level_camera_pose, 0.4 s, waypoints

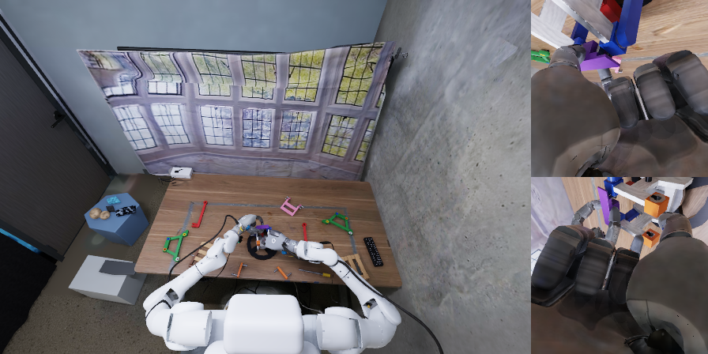R 39 1137 514, -6 86 51, 84 32 -44, 30, tips -53 -149 232, -50 -185 232, -23 -147 130, -4 -151 127, 16 -156 123. L 1 1163 616, 50 86 3, -9 1 100, 20, tips -66 151 222, -66 180 222, -30 149 127, -9 149 125, 11 154 120. Camera 1293, 1 76 65, 100 -1 0
R510784378494586551584532456030t500500500i500500500m500500500r500500500l500500500 L500791404550586503491501600020t500500500i500500500m500500500r500500500l500500500

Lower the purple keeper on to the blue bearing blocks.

R510784378494586551584532456031i500501500 L500793404550586503491502600000
